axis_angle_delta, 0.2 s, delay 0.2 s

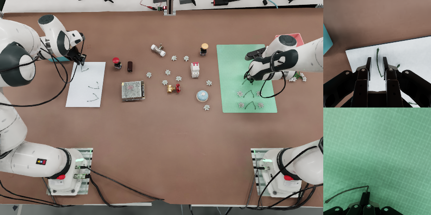R 455 -464 19, 0 0 -100, 33 -94 0, 2. L 579 542 34, -1 0 -100, -19 -98 0, 23. Camera -53 25 1032, 33 3 -94, 0 -100 -3

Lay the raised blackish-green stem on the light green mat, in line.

right position: -0.2 0.0 0.0; rotation: 0.23 0.73 -0.65 0.3; gripper: 0.0
left gripper: 2.2
